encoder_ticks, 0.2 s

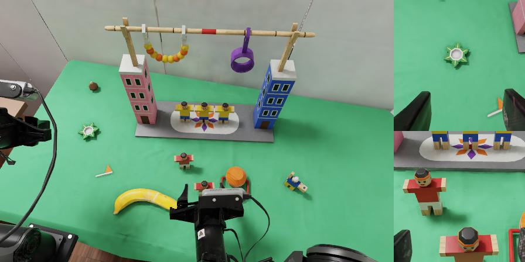R joints 85 105 -29 81 -58 -21, 209 -41 98, 85 24 -48, 26 -97 -3, 78. L joints 6 42 -43 0 54 0, 213 328 269, 64 7 -77, 10 -100 -1, 51. Camera 10 -66 724, 49 11 -86, 21 -98 0
3018,3248,1717,2965,1384,1810,78,2114,2530,1562,2050,2666,2047,51

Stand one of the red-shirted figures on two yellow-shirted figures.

3048,3268,1728,2994,1377,1826,79,2114,2530,1562,2050,2666,2047,52
